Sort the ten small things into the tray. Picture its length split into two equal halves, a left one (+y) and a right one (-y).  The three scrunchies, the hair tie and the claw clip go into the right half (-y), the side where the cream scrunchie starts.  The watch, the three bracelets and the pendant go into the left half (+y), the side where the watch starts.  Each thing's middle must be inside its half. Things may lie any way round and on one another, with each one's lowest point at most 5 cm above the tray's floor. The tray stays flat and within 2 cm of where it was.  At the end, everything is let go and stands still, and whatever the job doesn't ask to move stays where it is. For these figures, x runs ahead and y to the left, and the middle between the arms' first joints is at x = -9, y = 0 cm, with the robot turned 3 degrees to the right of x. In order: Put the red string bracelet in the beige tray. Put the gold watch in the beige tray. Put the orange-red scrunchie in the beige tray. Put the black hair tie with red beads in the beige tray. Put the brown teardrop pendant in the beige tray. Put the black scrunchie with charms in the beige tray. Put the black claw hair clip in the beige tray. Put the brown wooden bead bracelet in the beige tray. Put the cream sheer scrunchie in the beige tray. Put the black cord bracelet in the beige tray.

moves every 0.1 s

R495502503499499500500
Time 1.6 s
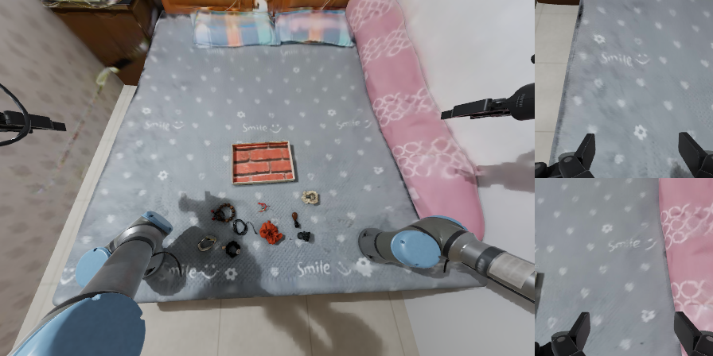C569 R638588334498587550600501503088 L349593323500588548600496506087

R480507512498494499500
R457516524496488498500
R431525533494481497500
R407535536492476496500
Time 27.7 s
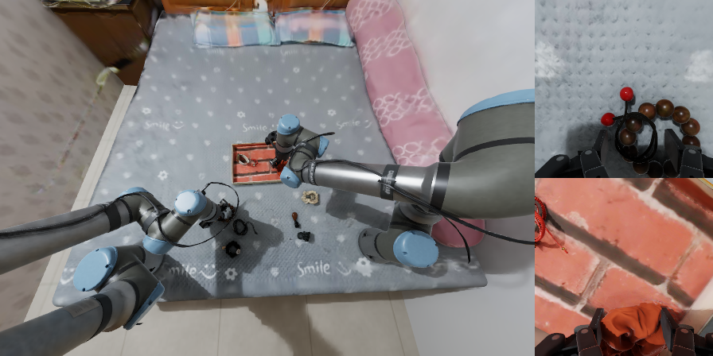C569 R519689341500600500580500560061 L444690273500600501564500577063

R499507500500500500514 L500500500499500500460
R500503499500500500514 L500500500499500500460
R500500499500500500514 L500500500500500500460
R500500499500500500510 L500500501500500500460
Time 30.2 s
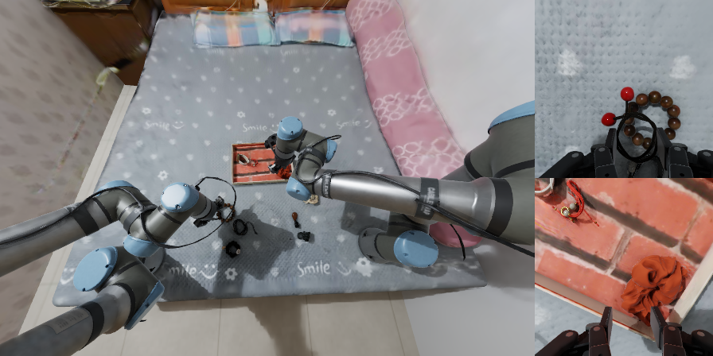C569 R518676325500600500586500552044 L444675274500600500564500577045

R500494430501511500500
R505495426501512500500
R510497425500513500500
R515499427500513500500
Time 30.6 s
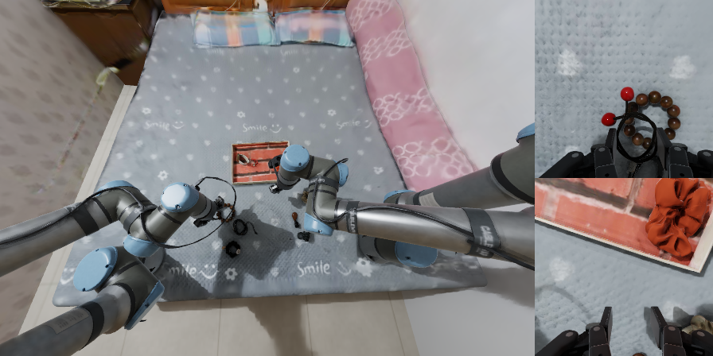C569 R520675298500600500593499538044 L444675274500600500564500577045

R519501430500513500500
R523502435500513500500
R525504443500512500500
R526505450500511500500
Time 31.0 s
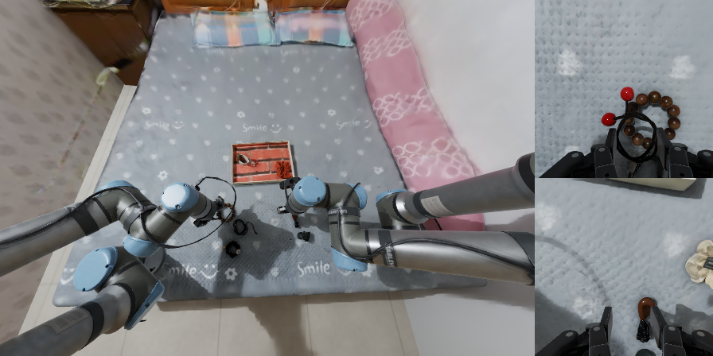C569 R529676275501600500597499522044 L444675274500600500564500577045

R524506459500510500500
R521506468500508501500
R516505477499506501500
R510503485500503500500
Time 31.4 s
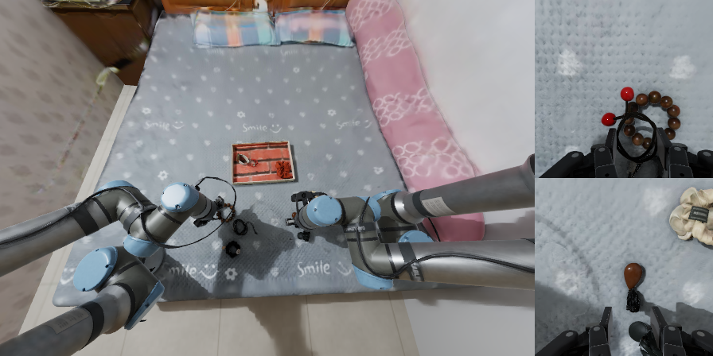C569 R536677264500600500599500513044 L444675274500600500564500577045

R504501493
R501500498
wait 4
L503498503
L511494513500501500490
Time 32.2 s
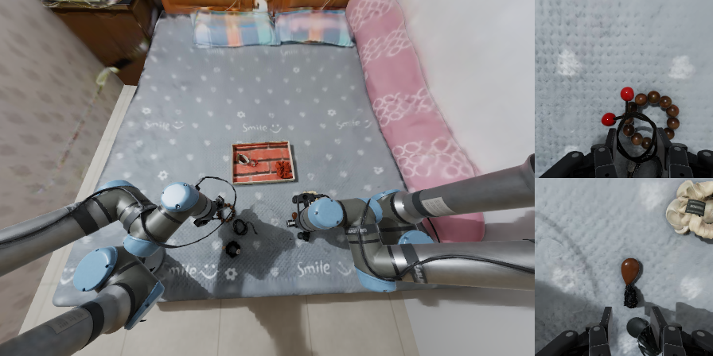C569 R537678263500600500599500512044 L444675274500600500564500577045

L524489528500503500490
L536485543500505500490
L546483555500506500490
L553484564500506500490
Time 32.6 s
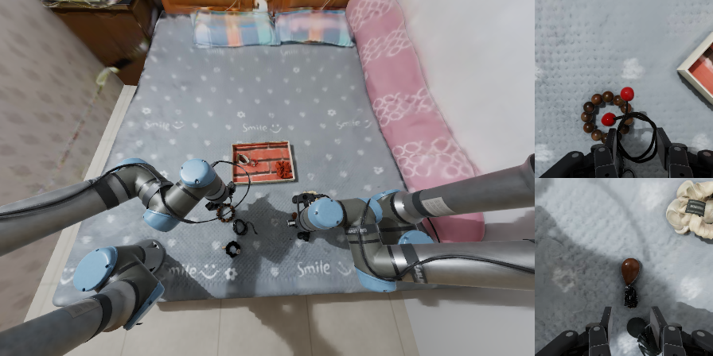C569 R537678263500600500599500512044 L458669291500600500568500573045

L560488570500507500490
L564493574500507500490
L565500575499508500490
L563507572499507501490
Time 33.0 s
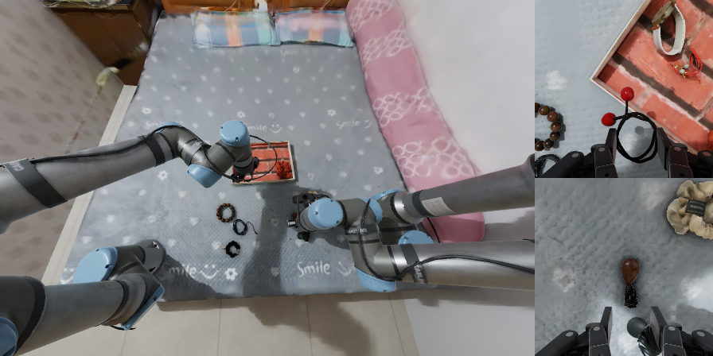C569 R537678263500600500599500512044 L481666318500600500574500567045

L561513568500507500490
L555518560500507500490
L548520551500506500490
L539520540499505501490
